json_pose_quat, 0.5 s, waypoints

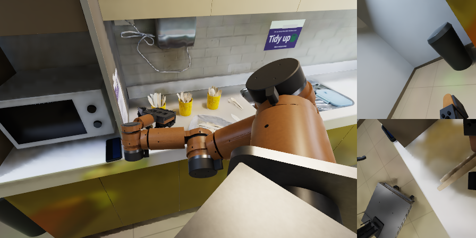R 687 -448 48, 13 32 -94, 28 90 34, 5, tips -96 -84 138, -85 -98 139, -50 -96 128, -37 -90 43, -19 -109 34. L 565 510 -243, 86 31 -41, 31 -95 -8, 151, tips -95 46 167, -183 208 116, -160 232 110, -37 90 43, -18 109 35. Base. Head -45 38. Camera 77 -41 686, 56 -55 -61, -71 -71 -1
{"right": {"position": [0.687, -0.448, 0.048], "rotation": [0.039, 0.151, 0.973, 0.169], "gripper": 0.005, "thumb": [-0.096, -0.084, 0.138], "index": [-0.085, -0.098, 0.139], "middle": [-0.050, -0.096, 0.128], "ring": [-0.037, -0.090, 0.043], "little": [-0.019, -0.109, 0.034]}, "left": {"position": [0.565, 0.510, -0.243], "rotation": [0.118, -0.833, -0.110, -0.529], "gripper": 0.151, "thumb": [-0.095, 0.046, 0.167], "index": [-0.183, 0.208, 0.116], "middle": [-0.160, 0.232, 0.110], "ring": [-0.037, 0.090, 0.043], "little": [-0.018, 0.109, 0.035]}, "base": [0.000, 0.000, 0.000], "head": [-0.788, 0.662]}

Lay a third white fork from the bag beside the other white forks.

{"right": {"position": [0.689, -0.449, 0.042], "rotation": [0.041, 0.158, 0.972, 0.171], "gripper": 0.004, "ring": [-0.037, -0.090, 0.044]}, "left": {"rotation": [0.118, -0.833, -0.110, -0.530], "thumb": [-0.094, 0.046, 0.167], "middle": [-0.160, 0.232, 0.111], "ring": [-0.037, 0.091, 0.043], "little": [-0.019, 0.109, 0.034]}, "base": [0.000, 0.000, -0.001], "head": [-0.785, 0.661]}
